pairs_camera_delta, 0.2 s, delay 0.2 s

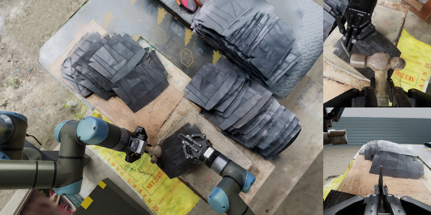R 86 124 1018, -73 -51 45, 62 -77 15, 8. L -60 157 925, 46 32 83, -32 93 -18, 22. Camera 1136, 0 -19 -98

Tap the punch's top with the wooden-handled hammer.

R: position x=+47 y=-29 z=+15 rotation rx=+0.1 ry=+0.0 rz=+0.1 grip=-8 | L: position x=+0 y=+0 z=+0 rotation rx=+0.0 ry=-0.1 rz=+0.0 grip=-22
